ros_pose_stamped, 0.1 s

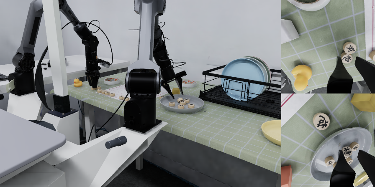R 368 -225 43, 12 -40 -91, 65 -66 38, 38. L 314 222 28, 0 0 -100, -42 -91 0, 33. Camera -567 -676 372, 79 54 -30, 57 -82 0
right_pose: {position: {x: 0.3681, y: -0.2250, z: 0.0431}, orientation: {x: 0.912, y: 0.350, z: -0.017, w: 0.213}}
right_gripper: {position: 0.0378}
left_pose: {position: {x: 0.3140, y: 0.2223, z: 0.0277}, orientation: {x: -0.977, y: 0.214, z: 0.002, w: 0.001}}
left_gripper: {position: 0.0333}

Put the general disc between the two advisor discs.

right_pose: {position: {x: 0.3692, y: -0.2279, z: 0.0379}, orientation: {x: 0.912, y: 0.351, z: -0.018, w: 0.213}}
right_gripper: {position: 0.0384}
left_pose: {position: {x: 0.3140, y: 0.2225, z: 0.0277}, orientation: {x: -0.977, y: 0.215, z: 0.002, w: 0.001}}
left_gripper: {position: 0.0323}
